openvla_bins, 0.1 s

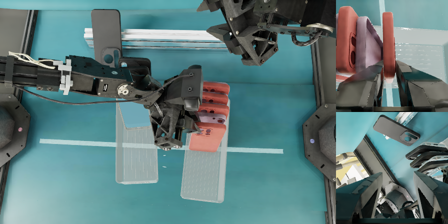R 71 -154 488, -45 -24 86, 49 74 46, 34. L 63 31 658, 69 41 60, -13 88 -46, 10. Camera 790, -2 -28 -96

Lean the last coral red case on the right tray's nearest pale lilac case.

128 128 128 129 128 127 125 128 128 128 128 128 128 84
